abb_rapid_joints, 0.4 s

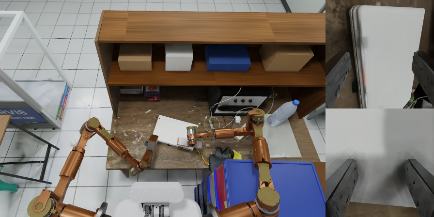R joints -7 63 4 -103 50 84 105, 428 -208 48, 29 -6 -95, -19 -98 0, 33. L joints -11 85 27 -111 -25 85 144, 432 17 97, 70 -21 -68, 65 -20 73, 45. Camera -6 -6 1338, 48 -2 -88, -1 -100 2
T_ROB_R: MoveAbsJ [-6.9,63.3,4.2,-103.3,50.0,84.0,105.1], vmax, fine, tool0;
T_ROB_R: g_MoveTo 32.7;
T_ROB_L: MoveAbsJ [-10.8,84.9,27.3,-110.7,-24.7,84.6,144.1], vmax, fine, tool0;
T_ROB_L: g_MoveTo 44.6;

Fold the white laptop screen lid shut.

T_ROB_R: MoveAbsJ [-7.1,63.4,4.1,-103.0,49.8,83.7,105.1], vmax, fine, tool0;
T_ROB_R: g_MoveTo 31.7;
T_ROB_L: MoveAbsJ [-10.9,84.9,27.3,-110.7,-24.7,84.6,144.1], vmax, fine, tool0;
T_ROB_L: g_MoveTo 44.2;
